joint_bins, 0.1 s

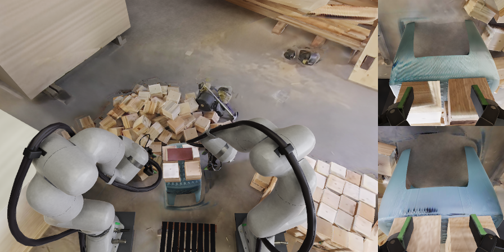R joints 18 14 14 -148 69 159 51, 361 -128 21, -4 42 -90, -99 -11 0, 91. L joints -6 2 -31 -159 -83 164 -51, 323 156 51, 7 -40 -91, 99 12 2, 91. Camera -180 -15 1244, 54 -1 -84, 0 -100 2

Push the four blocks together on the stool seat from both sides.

129 128 129 128 129 129 129 255 127 130 128 130 128 129 127 255
